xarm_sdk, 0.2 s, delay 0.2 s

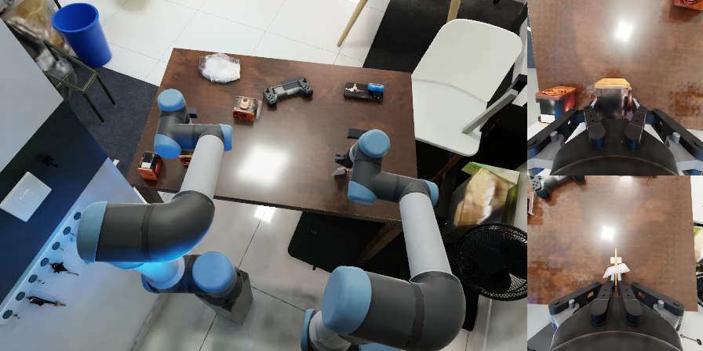R 512 -7 143, 27 11 -96, 28 -96 -3, 4. L 355 542 103, -1 -1 -100, 39 -92 0, 61. Camera -133 31 1195, 41 18 -89, 40 -91 0
right.set_servo_cartesian([511.9, -7.0, 142.6, -178.0, -17.0, 15.9])
right.set_gripper_position(38)
left.set_servo_cartesian([354.7, 541.6, 102.5, 179.8, 0.4, 22.7])
left.set_gripper_position(613)

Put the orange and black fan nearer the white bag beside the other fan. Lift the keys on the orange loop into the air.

right.set_servo_cartesian([514.1, 14.4, 179.2, -185.3, -29.2, 56.1])
right.set_gripper_position(0)
left.set_servo_cartesian([300.1, 542.5, 68.4, 179.5, -0.1, 15.1])
left.set_gripper_position(214)
